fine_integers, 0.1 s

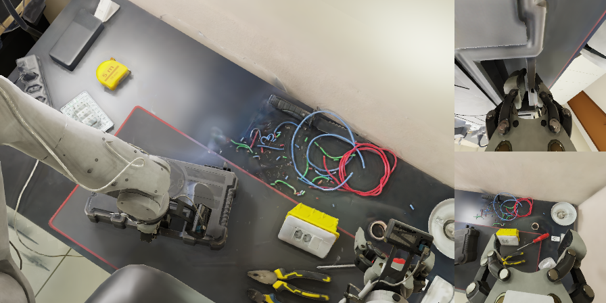R 452 -235 257, 80 13 -58, 17 -99 0, 121. L 242 181 48, -19 -6 -98, -92 -33 20, 12. Camera 201 -38 1208, 23 15 -96, 54 -84 0
45231,-23466,25698,-27219,-2332,-13953,12060,24152,18121,4841,24324,-17138,-1768,1223

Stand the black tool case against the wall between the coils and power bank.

45231,-23466,25698,-27219,-2332,-13953,12060,24071,17301,7605,23774,-15570,-2611,0
